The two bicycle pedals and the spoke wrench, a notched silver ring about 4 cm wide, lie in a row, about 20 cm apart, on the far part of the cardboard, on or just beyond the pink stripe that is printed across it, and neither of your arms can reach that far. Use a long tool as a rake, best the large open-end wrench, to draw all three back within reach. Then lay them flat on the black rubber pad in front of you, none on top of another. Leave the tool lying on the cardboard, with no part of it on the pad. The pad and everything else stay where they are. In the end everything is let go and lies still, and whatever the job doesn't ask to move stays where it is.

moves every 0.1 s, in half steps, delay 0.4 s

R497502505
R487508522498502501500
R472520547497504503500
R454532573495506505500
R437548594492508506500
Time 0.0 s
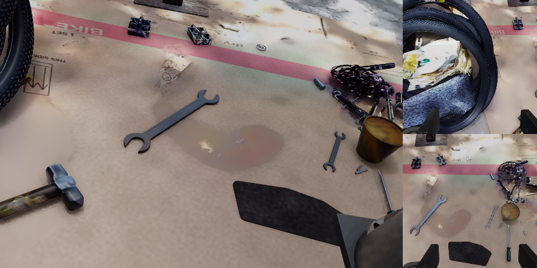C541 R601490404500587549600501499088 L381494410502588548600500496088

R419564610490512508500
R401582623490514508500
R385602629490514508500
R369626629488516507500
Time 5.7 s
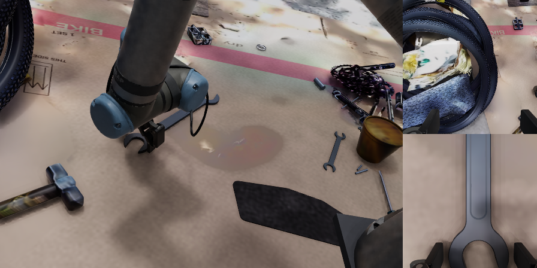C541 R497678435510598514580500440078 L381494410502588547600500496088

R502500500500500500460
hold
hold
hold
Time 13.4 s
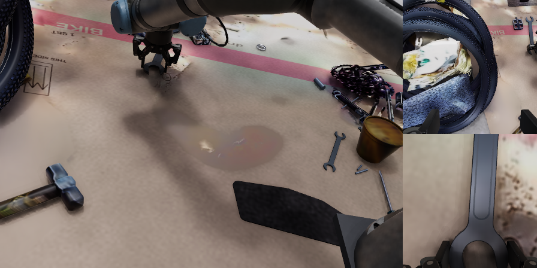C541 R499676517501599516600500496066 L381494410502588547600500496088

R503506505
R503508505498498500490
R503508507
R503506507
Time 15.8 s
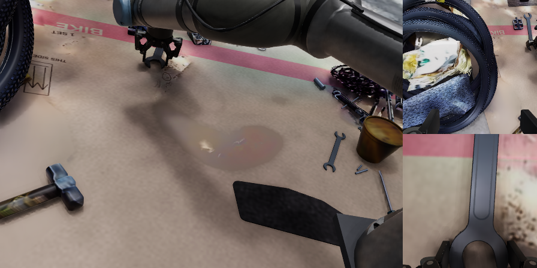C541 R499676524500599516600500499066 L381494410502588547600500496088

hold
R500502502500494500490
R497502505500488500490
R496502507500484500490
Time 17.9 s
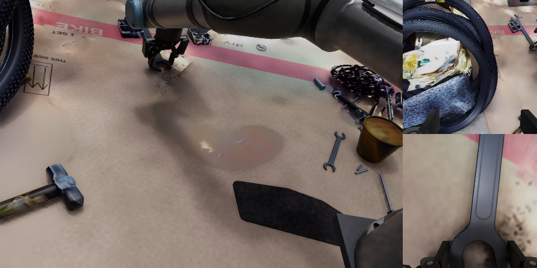C541 R503677525493599514587500548066 L381494410502588547600500496088

R511502507500474500490
R511502507500474500490
R509502506498472500490
R508502508498472500490
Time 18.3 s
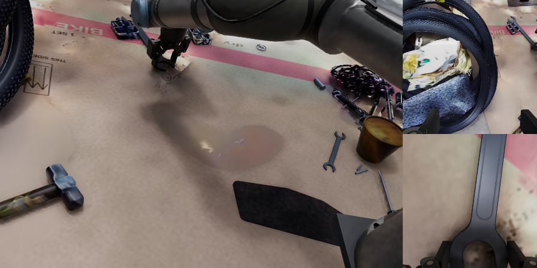C541 R506676526490599513578500562066 L381494410502588547600500496088

R509502506500474500490
R509502504500476500490
R506502501500478500490
R502498500500478502490
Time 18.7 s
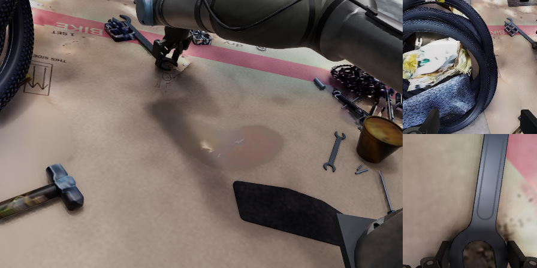C541 R508676528488599511566500575066 L381494410502588547600500496088

R503502495500478500490
R503502495500478500490
R503498497500480500490
R502494499500480500490
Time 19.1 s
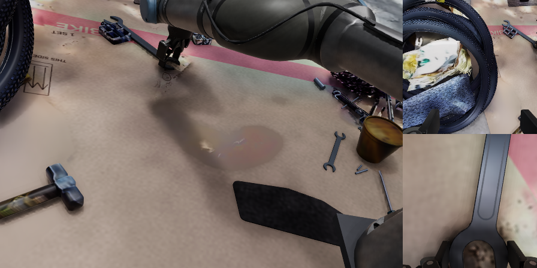C541 R509676528487599509555500584066 L381494410502588547600500496088

R503496497500480500490
R503498497500480500490
R503498497500480500490
R502496499500480500490
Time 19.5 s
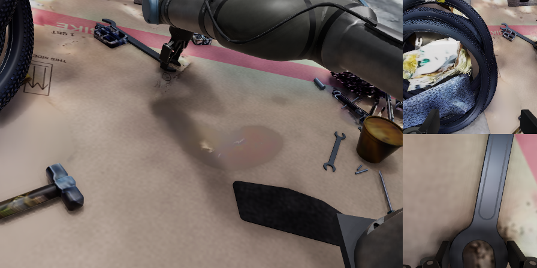C541 R510677527485599507543500590066 L381494410502588547600500496088

R503500495500480500490
R503502497500480500490
R505500489500482500490
R503496486500486500490
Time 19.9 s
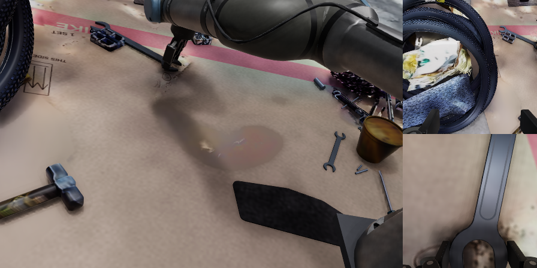C541 R510677527485599505531500595066 L381494410502588547600500496088

R504498472498492500490
R500500500500500500490
R500500500
R494504515
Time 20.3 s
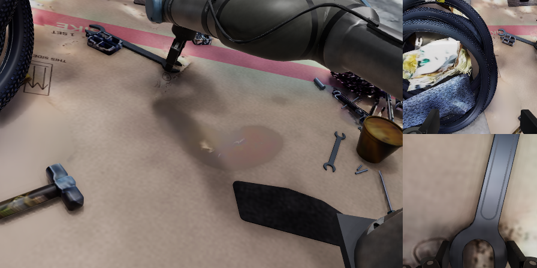C541 R511677525484599503521500598066 L381494410502588547600500496088

R502504499
hold
hold
hold
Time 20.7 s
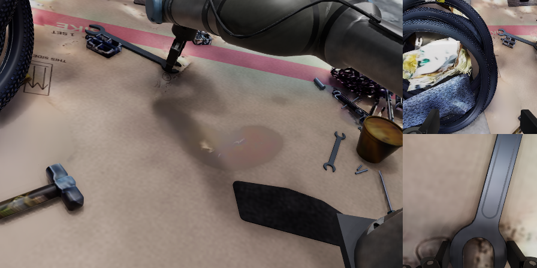C541 R511677525484599503521500598066 L381494410502588547600500496088

hold
R502502500500500500522
R500502500500500500522
R500502500500500500522
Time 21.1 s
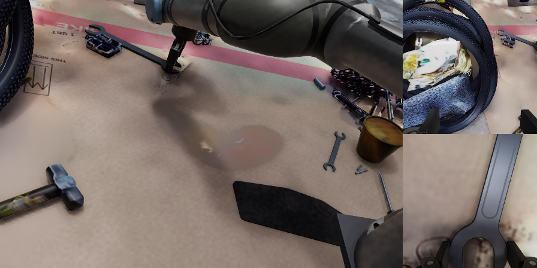C541 R511677525484599503521500598066 L381494410502588547600500496088

R500500498500500500517
hold
hold
R497494505
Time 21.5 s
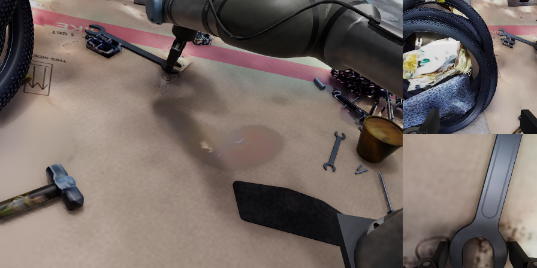C541 R511677526484599503521500598084 L381494410502588547600500496088

hold
hold
R501506496
hold
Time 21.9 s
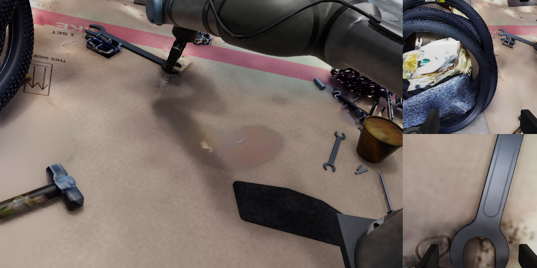C541 R511677525484599503521500598088 L381494410502588547600500496088

hold
R500492498
R500484498
R500472500
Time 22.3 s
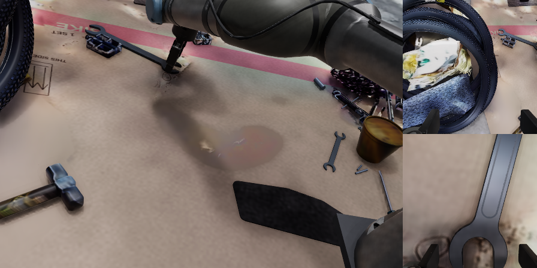C541 R511677526484599503521500598088 L381494410502588547600500496088

R497466505
R499468504502508500500
R499470504502514500500
R501480502501520502500
R501490502501522502500
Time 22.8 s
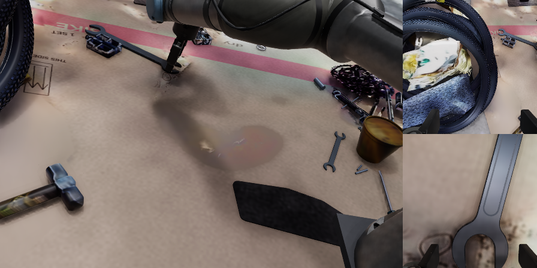C541 R512675525485599503521500598088 L381494410502588547600500496088

R502496500501524502500
R503496503502524500500
R503496503502522500500
R501496504500518500500
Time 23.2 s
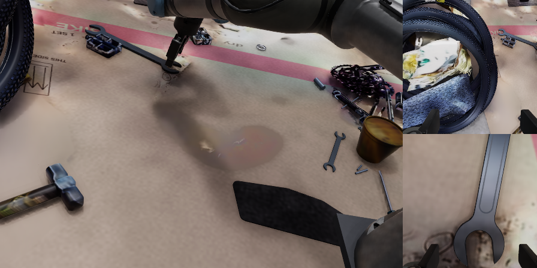C541 R512672525484599505531500595088 L381494410502588547600500496088

R499494504500510500500
R497494503
hold
hold
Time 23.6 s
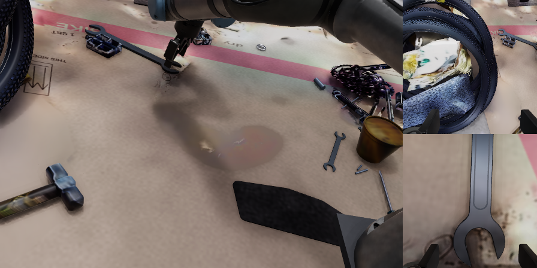C541 R513673525485599508545500589088 L381494410502588547600500496088

hold
hold
R497502503
R495506505
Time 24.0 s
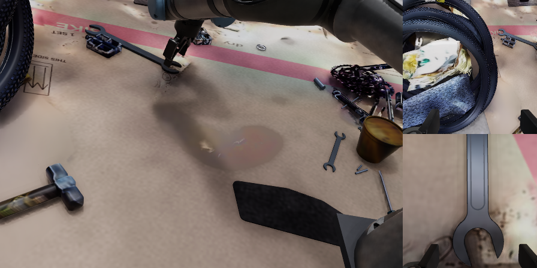C541 R513672525485599508546500589088 L381494410502588547600500496088

R495510503
R496514499
R498512500
R498512501
R498512500500498502500
R498512500
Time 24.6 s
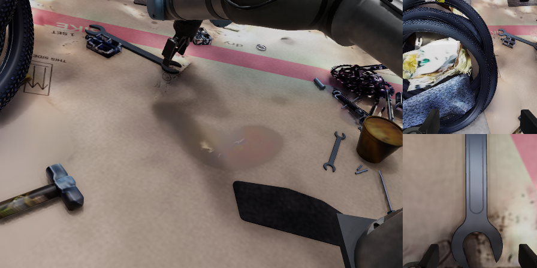C541 R512673526485598508546500589088 L381494410502588547600500496088

R499510498
R502510500
R502510500
R500510500
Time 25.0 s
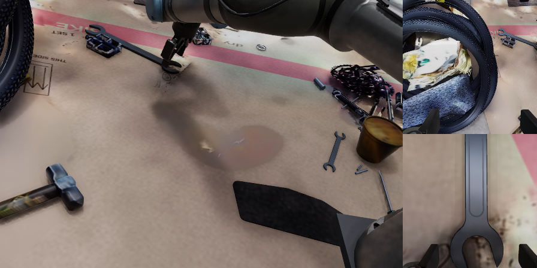C541 R511674526484598508545500589087 L381494410502588547600500496088

R502508499
R502508499
R502508499
R502510499
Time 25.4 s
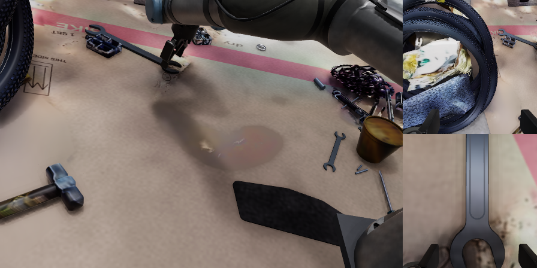C541 R510675527484598508545500589087 L381494410502588547600500496088

R503510497
R503510497
R500510498
R500510500
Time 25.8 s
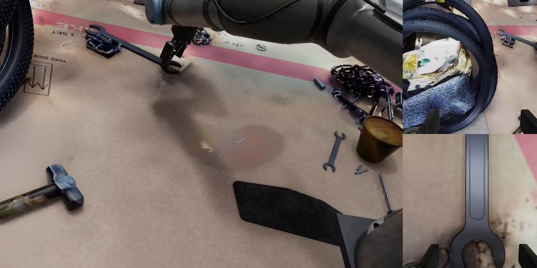C541 R510676527484598508545500589087 L381494410502588547600500496088

R500508498
R503506497
R503504497
hold
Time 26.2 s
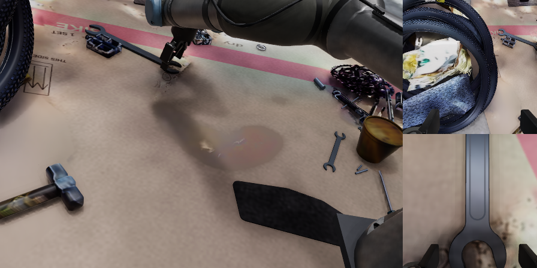C541 R510677527484598508545500589087 L381494410502588547600500496088

hold
R500496502
hold
hold
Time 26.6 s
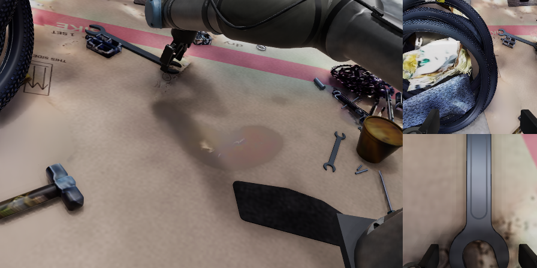C541 R511678526484598508545500589087 L381494410502588547600500496088

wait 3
R500502500500500500491
R500504500500500500491
R500504500500500500460
R501508496498500500460
R503508497498500500460
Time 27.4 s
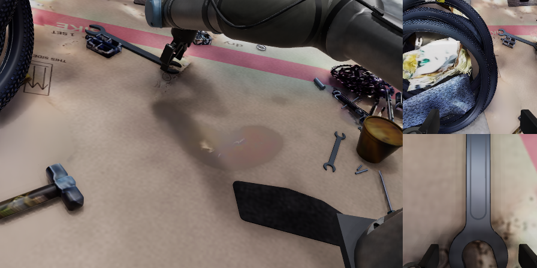C541 R511678526484598508545500589087 L381494410502588547600500496088

R503508497499500498460
R503508497500500498460
R503508497500500498460
R503508497
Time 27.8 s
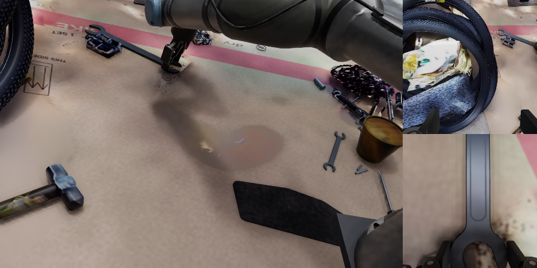C541 R510677527484598508545500589066 L381494410502588547600500496088

R503508497
R501508496
R503508497
R503500497497500497490
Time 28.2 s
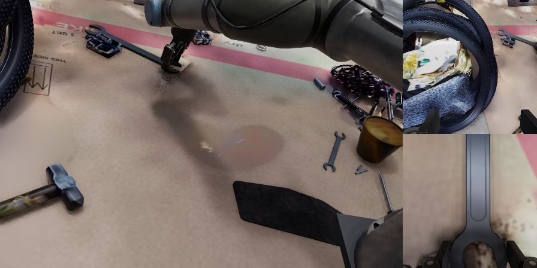C541 R510677527484598509545500589066 L381494410502588547600500496088

R503494497
R501496496
hold
R498496501
R498496501
R498496501
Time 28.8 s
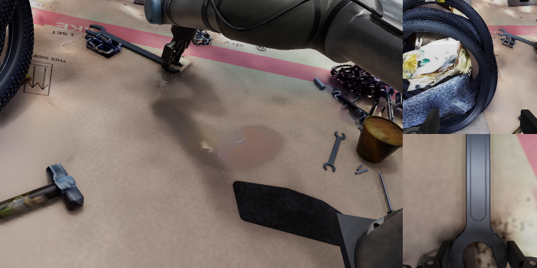C541 R511677526485599507545501589066 L381494410502588547600500496088

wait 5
R500500500500500498518
R500500500500500498518
R500500500500500500518
R500502498500500500514
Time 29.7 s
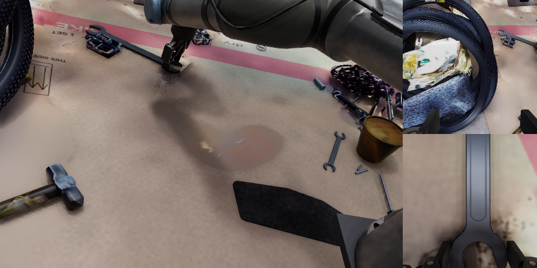C541 R511677526485599507545500589066 L381494410502588547600500496088

hold
hold
hold
hold
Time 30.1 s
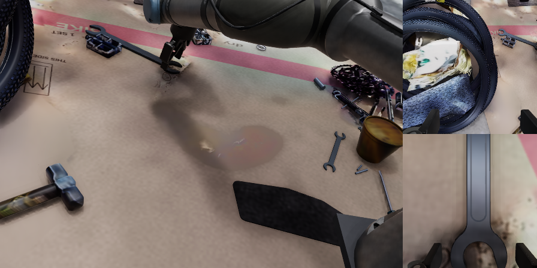C541 R510676526485599507545500589084 L381494410502588547600500496088

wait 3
R502502500
R502504500
R502506500500500502500
R503508497
R503508497
R504508499501500502500
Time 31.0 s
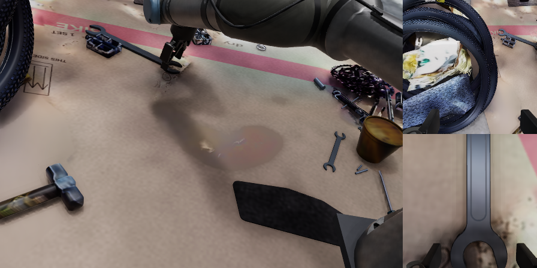C541 R510676527486599508545500589084 L381494410502588547600500496088

R501506502
R502504500
hold
R502502499
